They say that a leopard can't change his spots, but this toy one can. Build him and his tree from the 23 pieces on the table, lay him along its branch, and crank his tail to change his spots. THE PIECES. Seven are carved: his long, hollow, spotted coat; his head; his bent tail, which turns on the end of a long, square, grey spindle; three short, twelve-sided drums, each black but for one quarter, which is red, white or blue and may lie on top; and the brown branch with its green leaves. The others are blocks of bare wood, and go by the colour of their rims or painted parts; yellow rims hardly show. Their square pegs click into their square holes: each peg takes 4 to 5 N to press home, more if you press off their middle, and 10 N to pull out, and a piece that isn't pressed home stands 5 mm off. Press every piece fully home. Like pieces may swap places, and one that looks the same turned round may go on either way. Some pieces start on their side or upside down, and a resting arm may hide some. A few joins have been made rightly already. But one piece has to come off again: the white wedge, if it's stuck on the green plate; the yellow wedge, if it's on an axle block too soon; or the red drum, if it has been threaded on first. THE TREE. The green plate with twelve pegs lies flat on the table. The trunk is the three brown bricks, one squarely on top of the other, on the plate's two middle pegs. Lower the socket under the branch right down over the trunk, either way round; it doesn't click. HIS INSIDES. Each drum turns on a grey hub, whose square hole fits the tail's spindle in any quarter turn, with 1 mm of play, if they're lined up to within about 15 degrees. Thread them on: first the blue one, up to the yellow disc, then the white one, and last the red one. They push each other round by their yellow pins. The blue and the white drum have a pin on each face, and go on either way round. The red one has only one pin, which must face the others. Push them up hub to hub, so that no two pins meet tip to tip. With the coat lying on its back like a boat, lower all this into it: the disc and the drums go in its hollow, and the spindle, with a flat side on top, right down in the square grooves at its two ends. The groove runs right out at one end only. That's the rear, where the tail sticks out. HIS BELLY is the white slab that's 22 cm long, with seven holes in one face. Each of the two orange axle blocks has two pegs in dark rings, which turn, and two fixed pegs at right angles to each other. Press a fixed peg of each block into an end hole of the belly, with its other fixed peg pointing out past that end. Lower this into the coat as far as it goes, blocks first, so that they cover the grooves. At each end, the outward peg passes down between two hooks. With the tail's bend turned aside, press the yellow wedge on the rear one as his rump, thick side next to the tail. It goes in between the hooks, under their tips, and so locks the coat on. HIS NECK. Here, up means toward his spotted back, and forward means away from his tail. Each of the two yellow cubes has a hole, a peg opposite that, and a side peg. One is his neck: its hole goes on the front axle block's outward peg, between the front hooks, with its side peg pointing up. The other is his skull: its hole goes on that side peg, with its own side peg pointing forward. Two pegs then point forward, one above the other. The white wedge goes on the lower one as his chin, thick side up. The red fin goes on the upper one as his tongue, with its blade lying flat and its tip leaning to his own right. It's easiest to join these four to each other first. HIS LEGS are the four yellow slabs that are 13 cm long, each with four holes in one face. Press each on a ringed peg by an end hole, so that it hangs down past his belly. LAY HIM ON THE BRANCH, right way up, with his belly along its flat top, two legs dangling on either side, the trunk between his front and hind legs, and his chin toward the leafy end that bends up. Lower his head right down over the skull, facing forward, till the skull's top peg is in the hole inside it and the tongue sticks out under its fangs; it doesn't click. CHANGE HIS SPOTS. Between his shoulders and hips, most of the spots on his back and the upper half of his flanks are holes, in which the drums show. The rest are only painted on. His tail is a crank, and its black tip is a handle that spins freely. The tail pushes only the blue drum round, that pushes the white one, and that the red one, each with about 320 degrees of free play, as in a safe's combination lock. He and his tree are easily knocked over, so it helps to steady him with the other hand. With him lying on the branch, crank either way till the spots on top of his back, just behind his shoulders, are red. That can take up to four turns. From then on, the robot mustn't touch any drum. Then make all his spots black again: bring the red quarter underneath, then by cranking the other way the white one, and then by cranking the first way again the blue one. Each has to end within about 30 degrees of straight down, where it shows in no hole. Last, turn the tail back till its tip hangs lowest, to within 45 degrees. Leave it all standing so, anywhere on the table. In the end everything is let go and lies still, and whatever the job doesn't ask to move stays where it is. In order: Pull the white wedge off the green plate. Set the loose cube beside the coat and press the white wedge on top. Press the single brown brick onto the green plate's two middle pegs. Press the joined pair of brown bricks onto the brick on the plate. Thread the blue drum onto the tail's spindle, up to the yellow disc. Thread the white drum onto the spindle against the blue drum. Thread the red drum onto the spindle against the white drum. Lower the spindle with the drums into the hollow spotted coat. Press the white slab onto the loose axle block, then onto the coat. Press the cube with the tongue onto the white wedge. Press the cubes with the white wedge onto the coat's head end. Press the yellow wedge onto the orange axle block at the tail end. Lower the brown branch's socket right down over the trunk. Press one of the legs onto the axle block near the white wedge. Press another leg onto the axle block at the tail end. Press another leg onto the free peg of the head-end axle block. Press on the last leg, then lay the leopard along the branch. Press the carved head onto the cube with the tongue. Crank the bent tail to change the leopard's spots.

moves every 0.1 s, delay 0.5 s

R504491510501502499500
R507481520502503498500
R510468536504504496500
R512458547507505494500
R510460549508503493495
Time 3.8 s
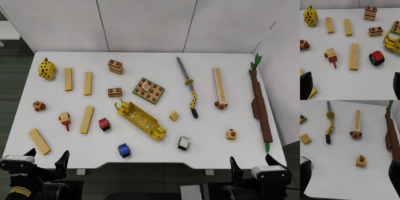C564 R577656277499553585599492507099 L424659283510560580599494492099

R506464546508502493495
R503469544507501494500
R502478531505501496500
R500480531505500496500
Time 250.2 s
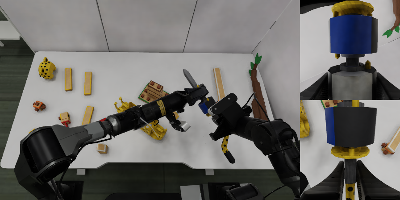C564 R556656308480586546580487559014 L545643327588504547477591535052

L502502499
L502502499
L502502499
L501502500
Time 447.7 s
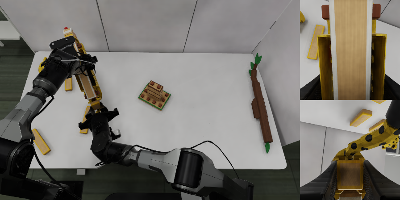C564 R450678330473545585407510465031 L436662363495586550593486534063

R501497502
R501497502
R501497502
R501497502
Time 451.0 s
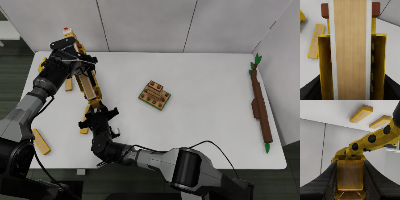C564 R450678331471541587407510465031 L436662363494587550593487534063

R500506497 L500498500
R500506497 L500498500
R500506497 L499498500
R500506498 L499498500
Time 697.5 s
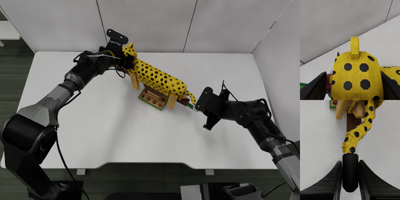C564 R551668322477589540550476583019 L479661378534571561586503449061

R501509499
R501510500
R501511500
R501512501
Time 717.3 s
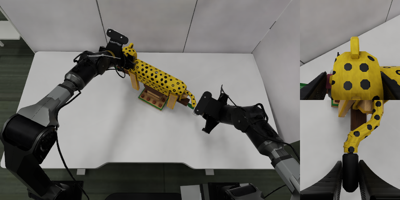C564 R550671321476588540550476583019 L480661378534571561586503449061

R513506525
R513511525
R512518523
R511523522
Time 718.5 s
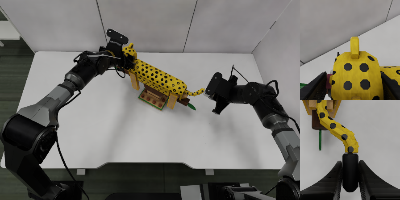C564 R560670336477588541549474583019 L480661378534571561586503449061

R496516495
R496514496
R496513495
R495512494
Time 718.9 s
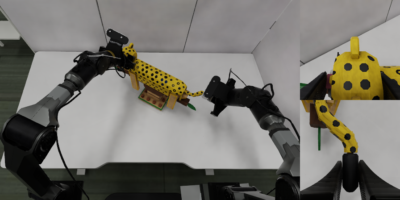C564 R560674336477588542550474583019 L480661378534571561586503449061

R496511495
R497508497
R497505498
R498505499
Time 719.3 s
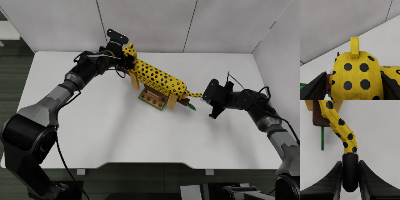C564 R560677335476588541550475583019 L480661378534571561586503449061

R498505499
R498505499
R498505499
R498504499
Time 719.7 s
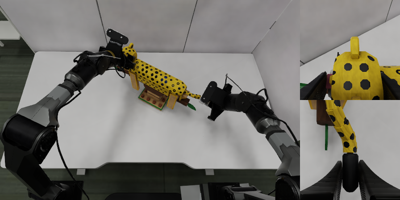C564 R559679334476588541550475583019 L480661378534571561586503449061

R498504499
R498504499
R498504499
R499504499
R499504499
R499503500
R499502500
R499502500
R499502500
R500502500
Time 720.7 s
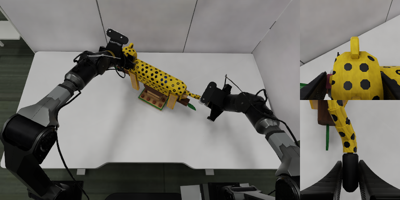C564 R559680334476588541550475583019 L480661378534571561586503449061

hold
hold
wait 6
R501497504
R503494506
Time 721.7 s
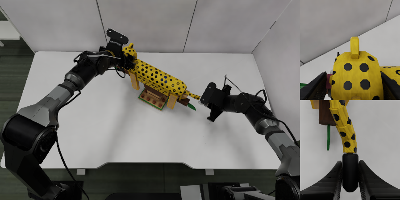C564 R559680333476588540550475583019 L480661378534571561586503449061

R504490509
R505487509
R505481509
R505475508
R503471503
R500470498
R496471491
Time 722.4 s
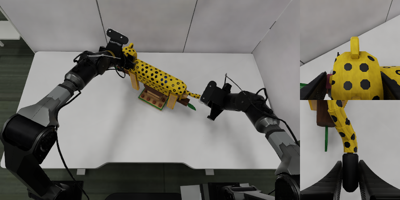C564 R559679335476588540549475583019 L480661378534571561586503449061

R494472486
R491477480
R489482477
R487490474
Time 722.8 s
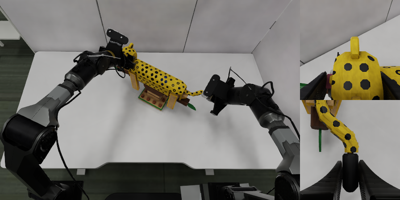C564 R560673337476588540549476583019 L480661378534571561586503449061

R486498473
R487506474
R488512476
R491518481
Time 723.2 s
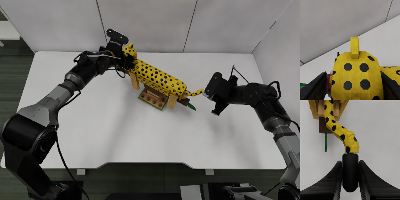C564 R558665333476588541550475583019 L480661378534571561586503449061

R493521487
R497524493
R500525498
R504525504
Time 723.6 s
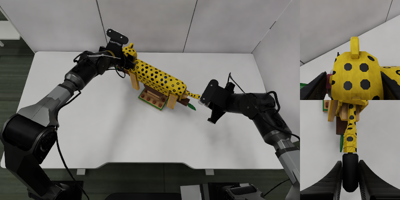C564 R553664325475588540550476583019 L480661378534571561586503449061

R507525509
R509523514
R511520518
R513514521
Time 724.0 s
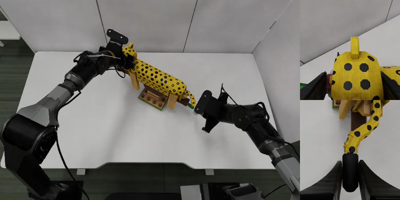C564 R550672320475588540550476583019 L480661378534571561586503449061

R515509523
R515501525
R515495525
R514487522
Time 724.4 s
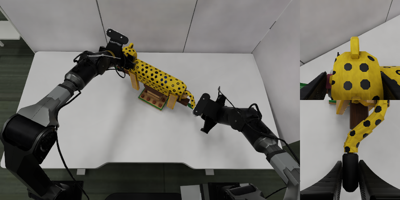C564 R552679323476588541550475583019 L480661378534571561586503449061

R512482519
R509477513
R507474510
R504471504
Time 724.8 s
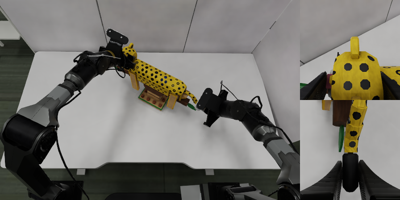C564 R556682330476588541550475583019 L480661378534571561586503449061

R501470499
R498473493
R496475489
R495480487
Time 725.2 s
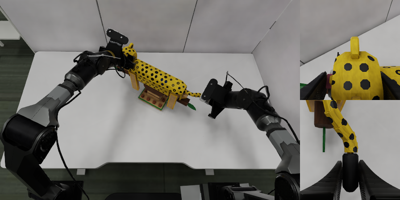C564 R559678335475588540549475584019 L480661378534571561586503449061

R494484486
R495488487
R496491488
R497494491
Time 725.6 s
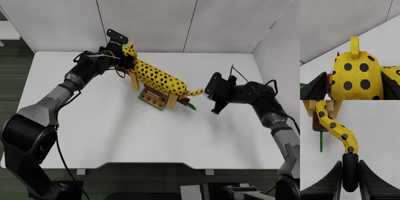C564 R559669336475588540550476583019 L480661378534571561586503449061

R498497493
R499498495
R500499496
R500499496
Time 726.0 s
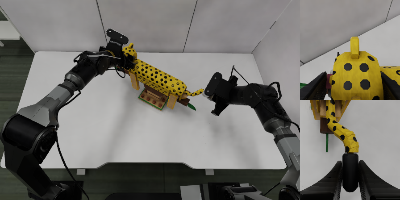C564 R558665333476588541550475583019 L480661378534571561586503449061

R500499496
R500499496
R500499496
R500499496
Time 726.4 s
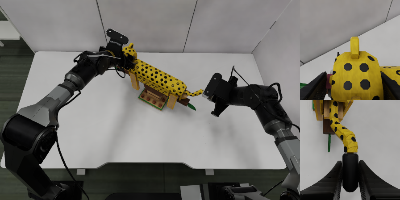C564 R557664332476588541550475583019 L480661378534571561586503449061

R501500497
R501500498
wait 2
R503502502
R504503504
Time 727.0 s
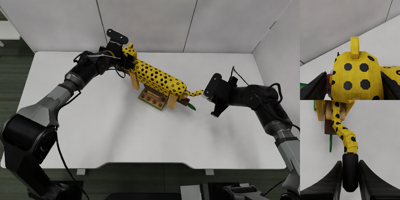C564 R557663332476588541550475583019 L480661378534571561586503449061

R506506508
R508509511
R509513514
R510516516
R509521515
R507526512
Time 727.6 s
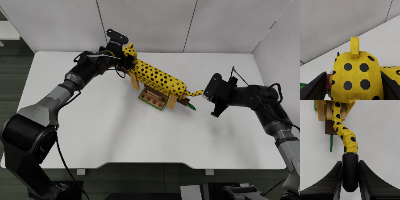C564 R557663331476588541550475583019 L480661378534571561586503449061

R503529506
R501530502
R498528496 L500499500
R496525493
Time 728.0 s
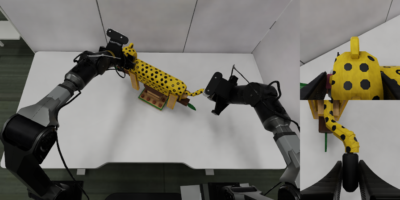C564 R559666335476588541550475583019 L480661378534571561586503449061

R497518495
R496513494
R496510494 L500499500
R496508494 L500498500
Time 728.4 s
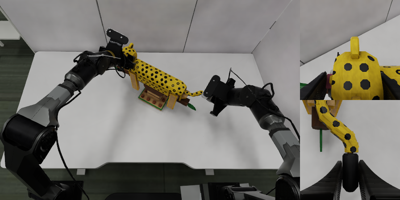C564 R560674336476588541550475583019 L480661378534571561586503449061

R496505494
R496504495
R497503495 L500498500
R498502498 L500498500
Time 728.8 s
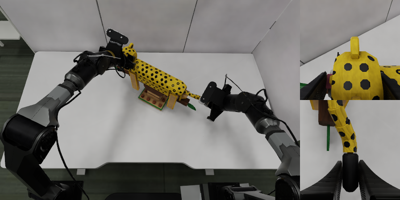C564 R558680333476588540550476583019 L480661378534571561586503449061

R498501497 L500497500
R497501496 L500497500
R498501498 L500497500
L500497500
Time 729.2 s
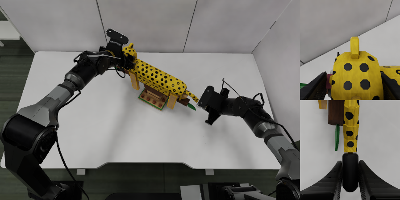C564 R557682331475589539550477583019 L480661378534571561586503449061

L500497500
R501500502 L500497500
R501501502 L500497501
L500497500
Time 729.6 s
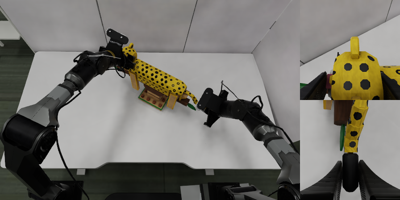C564 R556682329475588540550477583019 L480661378534571561586503449061

L500497501
L500498500
L500498500
L500498500
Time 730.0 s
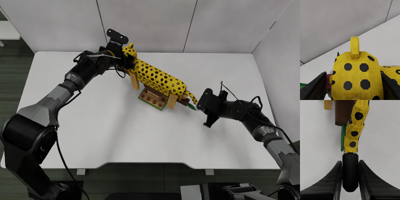C564 R555682328476588540550476583019 L480661378534571561586503449061

L500498500
hold
hold
hold
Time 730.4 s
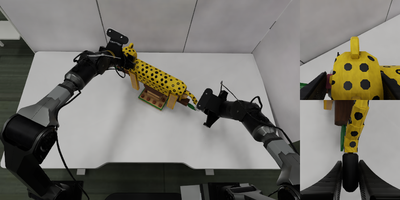C564 R555682329476588540550476583019 L480661378534572561586503449061

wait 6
R500500500500500500526 L500499500500500500514
R500500500500500500526 L500499500500500500508
R500500500500500500515 L500499500500500500506
L501495503
L501494504503500499500
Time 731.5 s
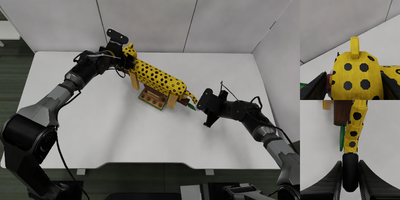C564 R555682329476588541550476583019 L480661378534572561586503449061

L501494504503500499500
L501494504503500499500
R501497499500500500506 L500490502503500499500
R502494497500500500506 L499487499503500499500
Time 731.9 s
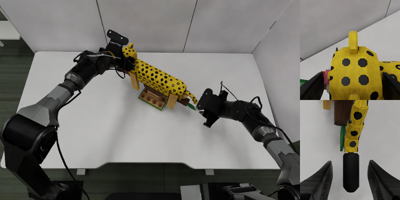C564 R555682329476588541550476583044 L479662377533574559586502448070

R503489495500500500508 L496482494503500499509
R504484492500499500505 L494476490503500499509
R506477489500500500517 L491469484503500498515
R508471487500500500515 L489466480503500498511
R510466485500501500523 L486464476503500499515
R511464484500501501516 L485463474503499498511
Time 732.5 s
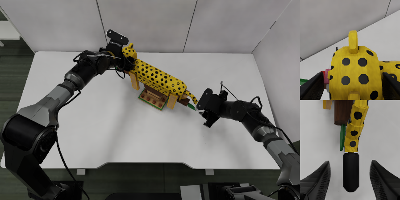C564 R555682328476588540550475583051 L479662376533574559586502448071

R510466484499501501522 L485465475503499498505
R509469485499501501515 L486467477503499498500
R507476488500501501508 L489474483503499498500
R506481490 L492479488503499498500
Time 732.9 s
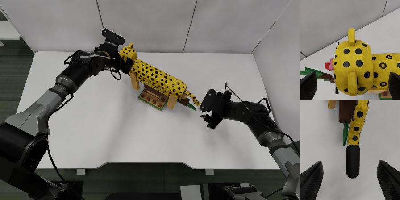C564 R557676325476588540548475584073 L476655370533574558585503448090

R504487494 L495486494503499498500
R503491497 L497489499503499499500
R502494498 L498491501503499499500
R502494499 L498492502503499498500
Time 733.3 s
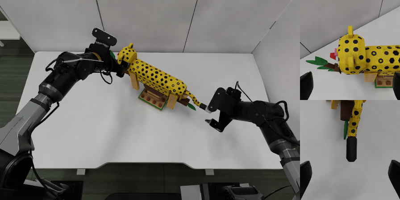C564 R559666321475588540548476584098 L472645361534574559585503447098

R502494499 L498491503503499498500
R502495499 L498491503503499498500
R502495499 L498490503503499498500
R501494499 L498490503503499498500
